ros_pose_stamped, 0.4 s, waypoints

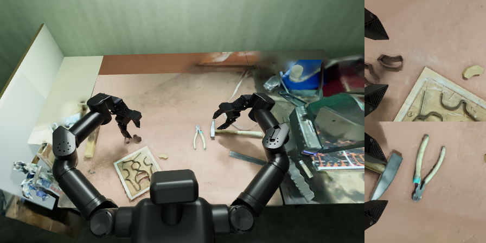R 569 -239 83, 2 51 -86, 93 31 21, 61. L 518 245 84, -11 -19 -98, -87 50 0, 74. Camera -124 -49 1155, 55 1 -83, -1 -100 -2
right_pose: {position: {x: 0.5686, y: -0.2386, z: 0.0834}, orientation: {x: -0.542, y: -0.797, z: -0.226, w: 0.142}}
right_gripper: {position: 0.0615}
left_pose: {position: {x: 0.5182, y: 0.2454, z: 0.0838}, orientation: {x: 0.499, y: -0.860, z: 0.054, w: 0.098}}
left_gripper: {position: 0.0736}

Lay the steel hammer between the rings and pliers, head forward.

right_pose: {position: {x: 0.5483, y: -0.3000, z: 0.0714}, orientation: {x: -0.694, y: -0.634, z: -0.257, w: 0.224}}
right_gripper: {position: 0.0617}
left_pose: {position: {x: 0.5181, y: 0.2454, z: 0.0836}, orientation: {x: 0.499, y: -0.860, z: 0.054, w: 0.098}}
left_gripper: {position: 0.0745}
